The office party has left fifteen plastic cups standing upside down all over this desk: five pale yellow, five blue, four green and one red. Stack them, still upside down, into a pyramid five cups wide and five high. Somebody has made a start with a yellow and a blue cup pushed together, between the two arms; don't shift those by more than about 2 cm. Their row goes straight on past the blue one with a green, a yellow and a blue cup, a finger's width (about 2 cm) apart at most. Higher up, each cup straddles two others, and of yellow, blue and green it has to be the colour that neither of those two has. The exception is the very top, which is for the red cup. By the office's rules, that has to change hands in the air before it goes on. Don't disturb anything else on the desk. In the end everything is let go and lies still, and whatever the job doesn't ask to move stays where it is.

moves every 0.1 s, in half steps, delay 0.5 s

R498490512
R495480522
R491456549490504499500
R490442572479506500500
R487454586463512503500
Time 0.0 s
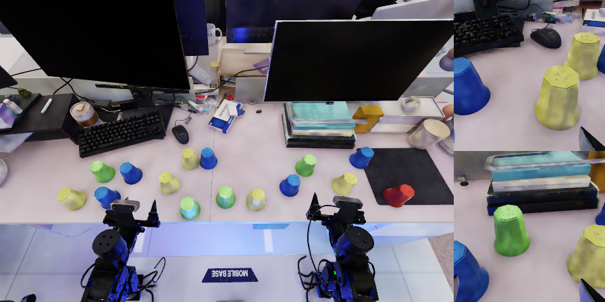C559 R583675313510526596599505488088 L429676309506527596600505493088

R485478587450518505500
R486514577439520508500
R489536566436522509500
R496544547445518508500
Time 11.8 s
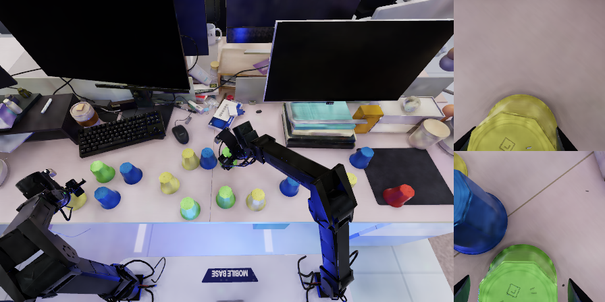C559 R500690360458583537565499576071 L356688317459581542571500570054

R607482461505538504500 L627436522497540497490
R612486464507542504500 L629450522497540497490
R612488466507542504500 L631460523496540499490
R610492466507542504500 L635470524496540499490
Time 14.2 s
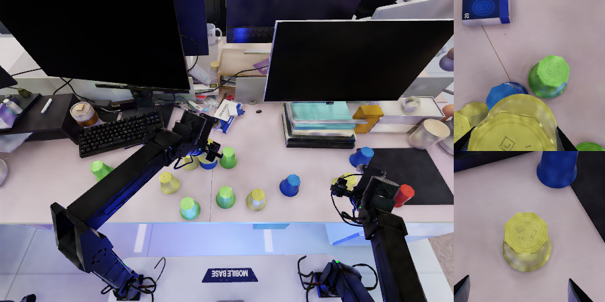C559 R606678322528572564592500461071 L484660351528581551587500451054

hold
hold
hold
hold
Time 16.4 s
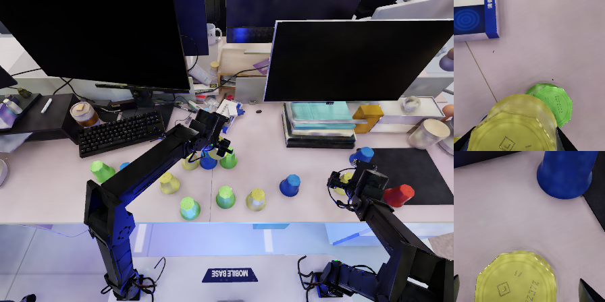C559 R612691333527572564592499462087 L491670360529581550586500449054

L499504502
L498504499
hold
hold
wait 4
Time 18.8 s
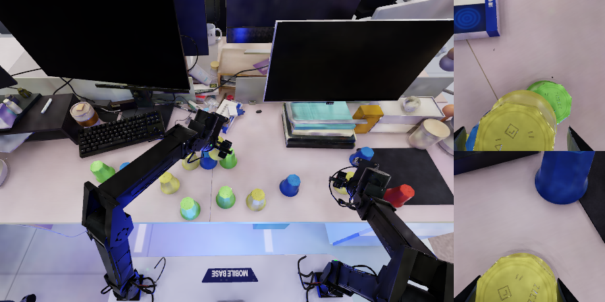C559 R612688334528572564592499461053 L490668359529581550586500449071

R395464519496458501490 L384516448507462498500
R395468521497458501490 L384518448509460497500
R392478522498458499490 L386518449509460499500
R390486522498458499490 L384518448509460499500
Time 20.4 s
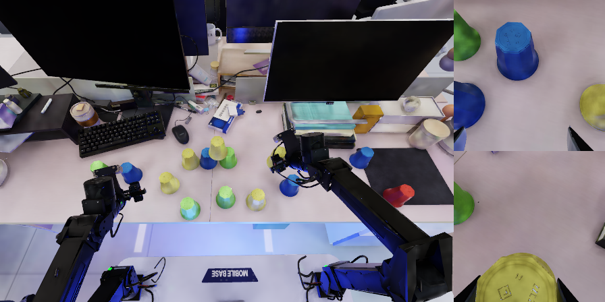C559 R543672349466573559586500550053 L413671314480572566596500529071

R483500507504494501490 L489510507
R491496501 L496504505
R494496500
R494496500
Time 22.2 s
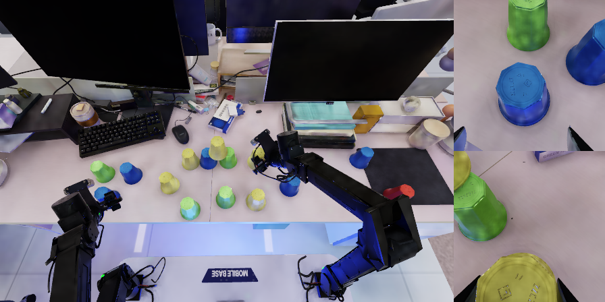C559 R528680354455572553575499566053 L394677307467570563589501546071

R472530535 L478536541
R482538524 L476532541
R492536512 L480524536
R498530508 L485520529
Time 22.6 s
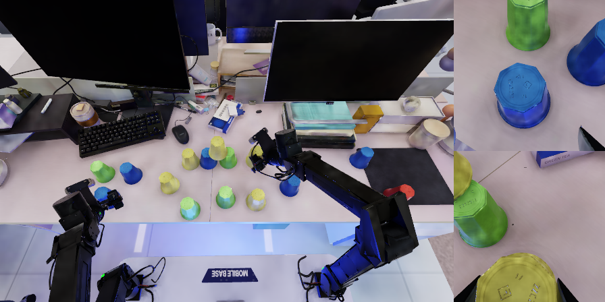C559 R524681357454571553574498567053 L393681309467571563589500546087

R501522504 L489510520
R501518503 L492506512
R504510501 L496502507
R502506501 L499500504
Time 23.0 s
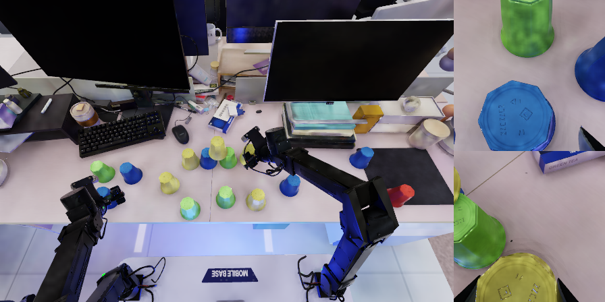C559 R520687361454572552574499567053 L390689316467571563589500546087

R504506499
R504506499
R504506499
R504504501
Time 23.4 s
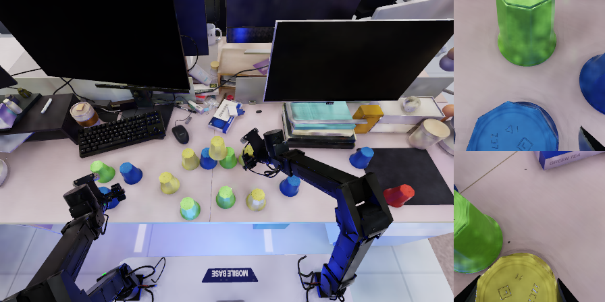C559 R520689362454571553574498567053 L388691319467570563589501546087

R504504501
R502504501
R502504501
R502504501
R502504501
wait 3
R502502501500502500518 L500500500500500500460
R502502501500500500518 L500500500500500500460
R501502498500500500513 L500498500500500500467
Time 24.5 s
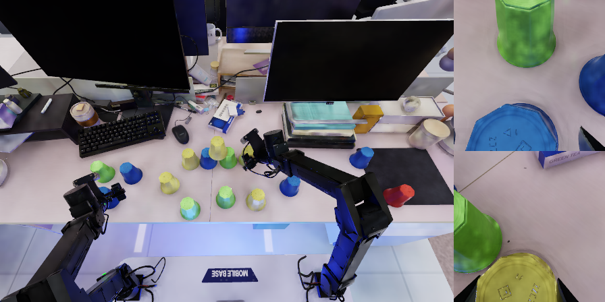C559 R520690362454571553575498567053 L388691319467570563589500546087

L500500500500500500486
L500500500500500500487
L500500500500500500487
hold
R507490492 L500484500
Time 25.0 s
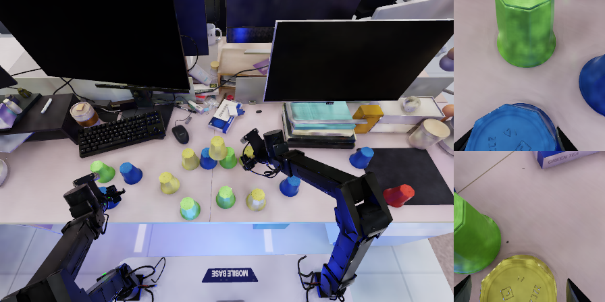C559 R520690362454571553575498566069 L388691319467570564589500546054

R514478483 L500468500
R530458472 L520442502500502500490
R541448463500502500500 L544428501
R570456464498512499500 L585430502496506499490
R594468469498524499500 L615440501494506498490
R615482476496534499500 L633456503495506496490
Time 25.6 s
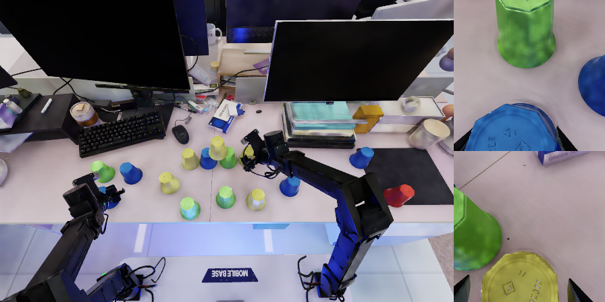C559 R521690361455571553575498566070 L388689319467570564589500546054

R625490483498540499500 L633462503496504499490
R628494486497544501500 L635468505498504499490
R630496489497544501500 L634470509498502499490
R629494491497544501500 L633476511497502501490
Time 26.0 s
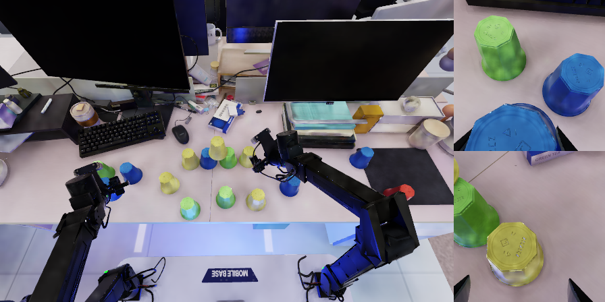C559 R531680355457571557579498562070 L400675322470568566591500541054

R628496488498544499500 L632478513499502502490
R628498486498544499500 L631480517499502502490
R628498486498544499500 L632480521501504503490
R628498486497544501500 L631482525501504503490
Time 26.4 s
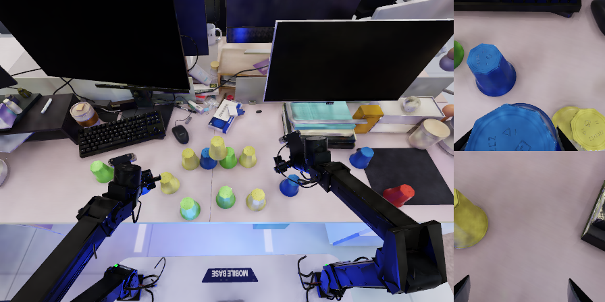C559 R554678353473571565592499539070 L429666324477569568595500532054

R628498486499544502500 L629486529501506503490
R628496488499544502500 L629488535501506503490
R627494490500544500500 L628490541501508504490
R624496491500542500500 L623492548501508504490
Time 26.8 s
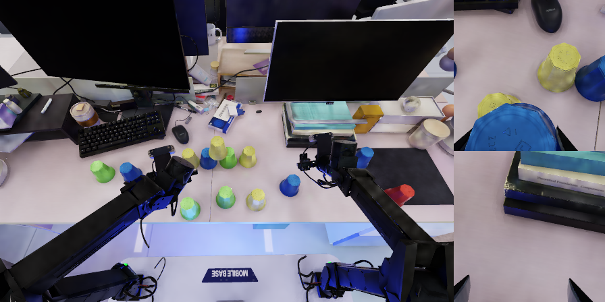C559 R579677352493571570599498511070 L458662328482570569596500526054

R622498493500542500500 L616494552503508505490
R602502497500536500500 L593498551503506505490
R585504502500528500500 L571500546500506506490
R554508507500518500500 L537500537500504506490
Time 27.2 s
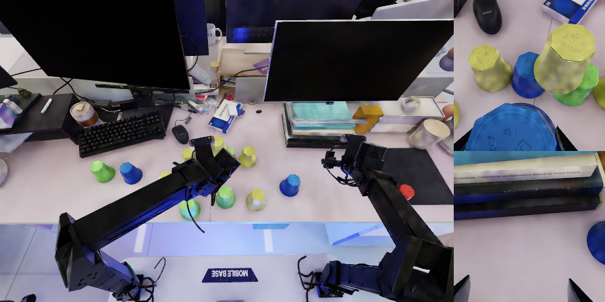C559 R604676350513571569598499482070 L487660335487570570598498520054

R535508509500510500500 L513504525500502506490
R517504507 L500502513
R509498505 L494500504
R504496501 L492498499
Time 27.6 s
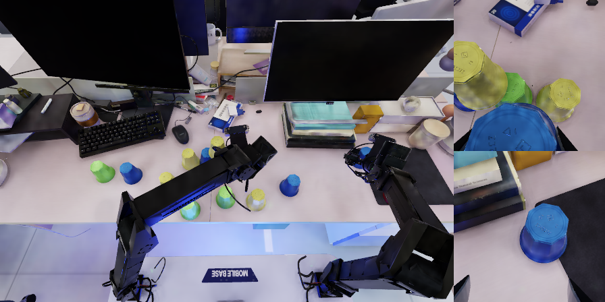C559 R627677349531572562590499456070 L512660347492570571599497514054

R504498501 L492496499
L492498499
R502498501 L492496499
L494496500
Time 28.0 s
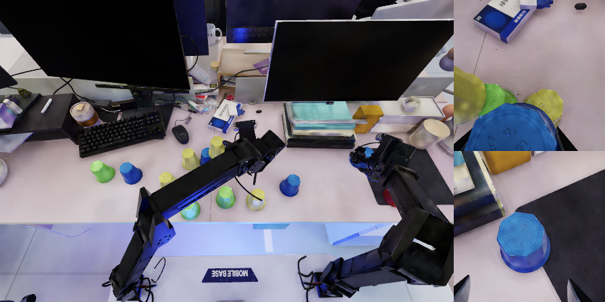C559 R631678350533572561588499453070 L515661350492569572599498513054

L494496500
L496496501
L496496501
L495498503
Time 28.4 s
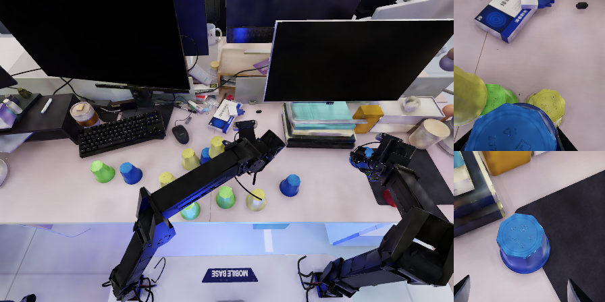C559 R632678350534572561588499453070 L514661350491570571599499513054

L496498501
L496498501
L496498501
L496498501
L496498501
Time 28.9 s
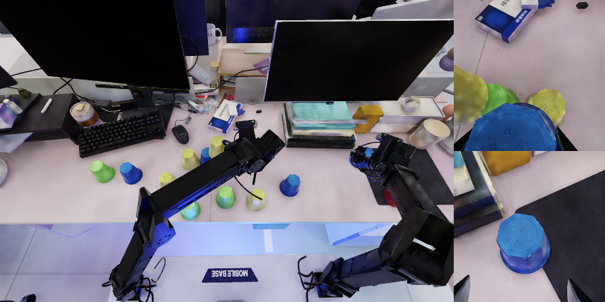C559 R632678350534572561588499453070 L514661350491570571599499513054

R504504506500500500517 L494500513
R506510513500500500517 L492502525
R513528525500500500510 L492512546
R520538536 L492520556
R519542538 L496532547
R519536538 L498538531
R517528531 L506536514
R513524525 L506534506
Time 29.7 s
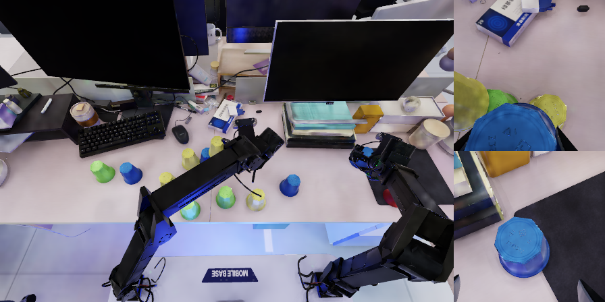C559 R633680352534572561588499452086 L513661353491569572599500513054

R507516517 L503524503
R505510512 L503516503
R502504507 L504506501
hold
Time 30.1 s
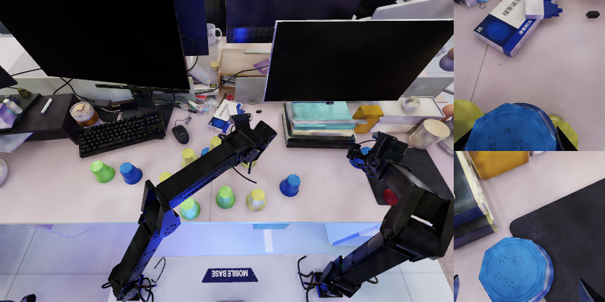C559 R637688359534572561588499452087 L511667361490569571599500514054

hold
hold
R498500499500500500460 L500500500500500500518
R498500499500500500460 L500500500500500500518
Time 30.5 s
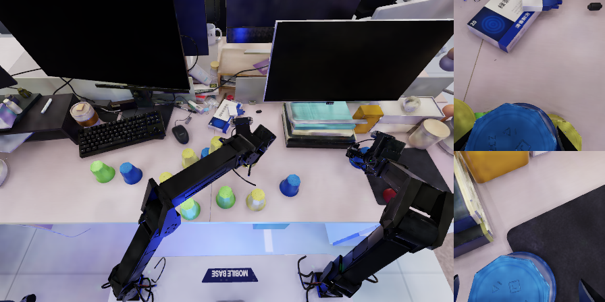C559 R638691362534572561588499452087 L512671361490569571599500513054

R500500500500500500466 L500500500500500500513
R498502499500500500485
R498502499500500500487
R498500499500500500487
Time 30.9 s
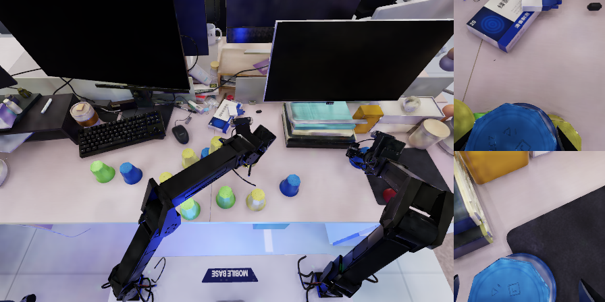C559 R638691362534572561588499452074 L512671361490569571599500513058

R499502497500500500487
R499492497 L501488490
R498482499 L503478478
R492462498500498500490 L503458459
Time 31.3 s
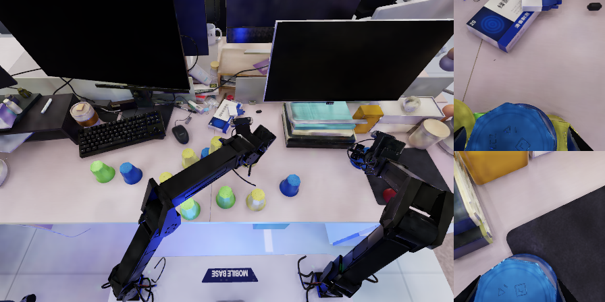C559 R639691362534571561588499452053 L512671361490569571599500513071

R486446498500496500490 L502440448
R461450496500486500490 L465446447500498500500
R439462493500480500490 L430460450497496501500
R413478491497470501490 L389476460496496501500
R398488491497464501490 L366488466494496498500
R390496488497462501490 L355496473495498496500
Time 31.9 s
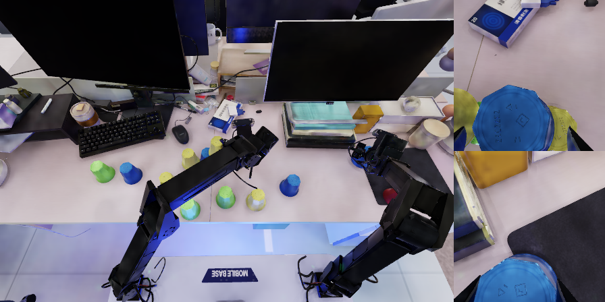C559 R638687362534571561588499452053 L513667357491570571599501512071

R390500488498462499490 L359500476497500497500
R390500488498462499490 L360504478497500497500
R392498489500460500490 L360508478496500499500
R392500489500460500490 L359510480
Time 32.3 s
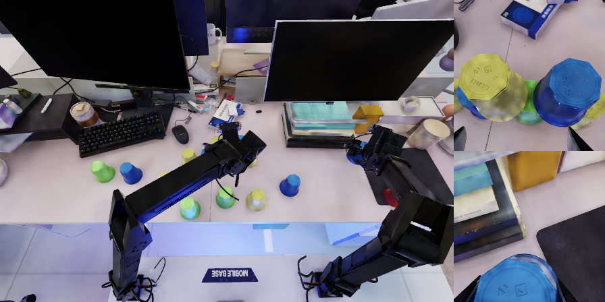C559 R624679361524571566594499466053 L493661346488572568599502514071

R390500488498462499490 L361514483496502499500
R391500486498462499490 L362514485
R394500485500462500490 L362516485496504499500
R394502485498462499490 L361518487496506501500
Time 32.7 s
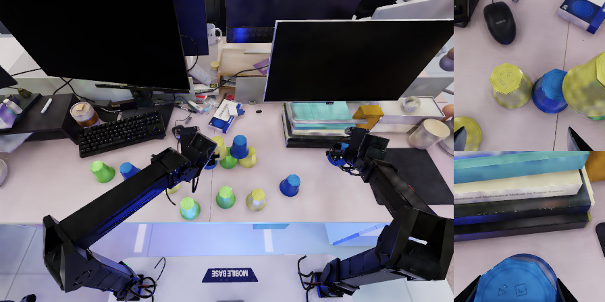C559 R606679359511571569599499486053 L468661341488574566599501517071

R391500486498460499490 L361520487494506500500
R392500484499462502490 L365522490494506498500
R394500485499462502490 L365522490496506499500
R403502488500466500490 L368526493496506499500
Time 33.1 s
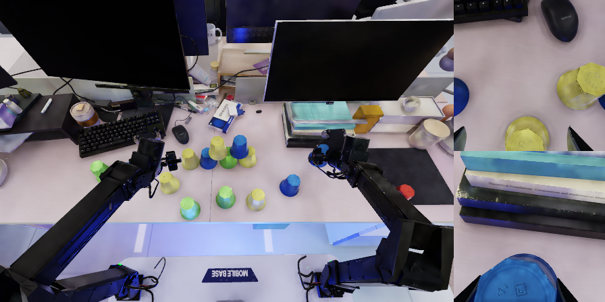C559 R586679357494571570600499509053 L438664337487576563598501520071

R413502491498468499490 L371528497494508498500
R430504495498474499490 L393526506496508499500
R440504498500478500490 L413524510500508500500
R460506500500486500490 L450520513501506498500
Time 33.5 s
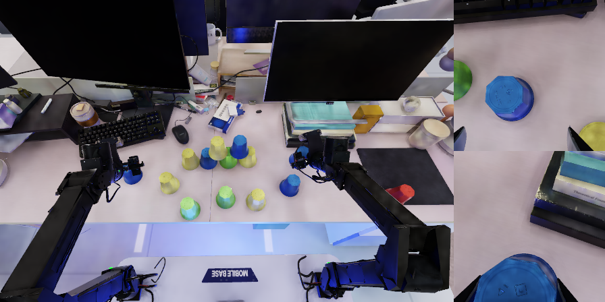C559 R566679355478571567595499532053 L408667334486579560597501522071

R473504504499492502490 L472516516
R486500504 L493506515
R492500499 L499500510
R494498498 L502496507
